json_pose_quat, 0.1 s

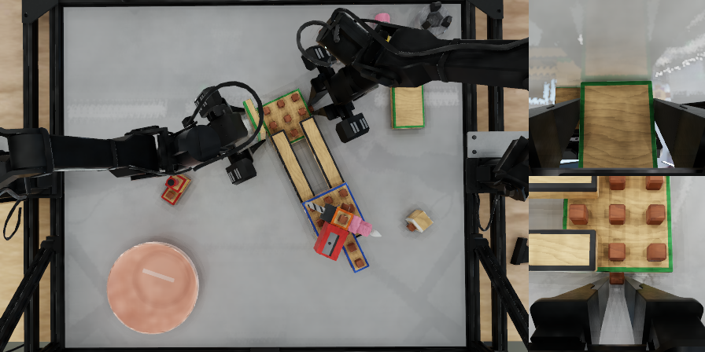R 140 -104 18, -21 46 -86, 91 42 0, 13. L 102 20 24, 35 -74 -58, 91 41 2, 63. Camera -5 -6 716, 1 1 -100, -1 -100 -1
{"right": {"position": [0.140, -0.104, 0.018], "rotation": [0.220, -0.522, -0.812, -0.141], "gripper": 0.013}, "left": {"position": [0.102, 0.020, 0.024], "rotation": [0.391, 0.485, 0.744, -0.243], "gripper": 0.063}}

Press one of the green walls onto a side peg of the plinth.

{"right": {"gripper": 0.000}, "left": {"rotation": [0.391, 0.485, 0.743, -0.244], "gripper": 0.022}}
